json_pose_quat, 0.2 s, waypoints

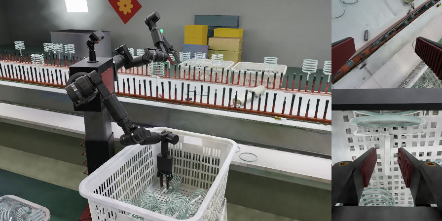R 385 -131 -182, 0 0 -100, 92 -39 0, 34. L 413 438 500, 58 0 -82, 50 -78 36, 86. Camera 551 -1715 915, -9 93 -34, 99 10 0
{"right": {"position": [0.385, -0.131, -0.182], "rotation": [0.000, -0.833, -0.553, -0.001], "gripper": 0.034}, "left": {"position": [0.413, 0.438, 0.500], "rotation": [0.101, 0.900, 0.313, 0.287], "gripper": 0.086}}

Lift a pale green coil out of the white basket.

{"right": {"position": [0.384, -0.130, -0.188], "rotation": [0.001, -0.834, -0.551, -0.002], "gripper": 0.036}}
